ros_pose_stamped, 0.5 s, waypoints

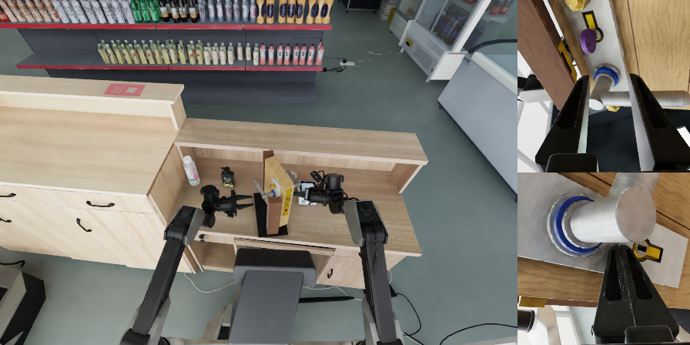R 521 -126 204, 32 91 -26, 45 -39 -81, 0. L 503 52 172, 13 -99 0, 96 12 24, 28. Camera -59 5 1013, 65 1 -76, 1 -100 0
right_pose: {position: {x: 0.5210, y: -0.1256, z: 0.2043}, orientation: {x: -0.788, y: -0.098, z: -0.269, w: 0.545}}
right_gripper: {position: 0.0000}
left_pose: {position: {x: 0.5034, y: 0.0524, z: 0.1717}, orientation: {x: 0.529, y: 0.470, z: -0.399, w: 0.583}}
left_gripper: {position: 0.0278}

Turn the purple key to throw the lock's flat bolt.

right_pose: {position: {x: 0.5100, y: -0.1053, z: 0.2060}, orientation: {x: -0.787, y: -0.101, z: -0.265, w: 0.547}}
left_pose: {position: {x: 0.5034, y: 0.0524, z: 0.1716}, orientation: {x: 0.529, y: 0.470, z: -0.399, w: 0.583}}
left_gripper: {position: 0.0272}
